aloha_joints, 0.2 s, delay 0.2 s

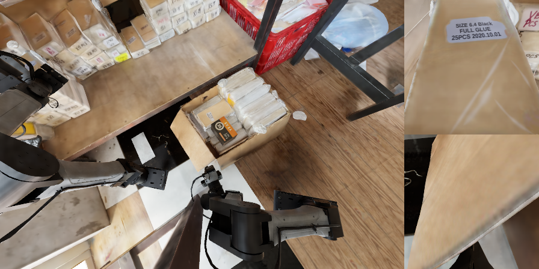R joints 98 156 48 71 57 34, 91 71 91, 77 54 -33, 56 -82 -4, 0. L joints 51 86 57 2 -6 -3, 274 689 414, 47 75 -46, 85 -53 0, 94. Camera 68 25 777, 25 13 -96, 17 -98 -9
[0.893, 1.509, 0.988, 0.039, -0.107, -0.054, 0.95, 1.705, 2.717, 0.835, 1.239, 0.995, 0.598, 0.00]

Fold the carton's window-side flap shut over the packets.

[0.820, 1.399, 0.896, 0.069, 0.066, 0.030, 0.54, 1.682, 2.753, 0.861, 1.225, 0.961, 0.563, 0.00]
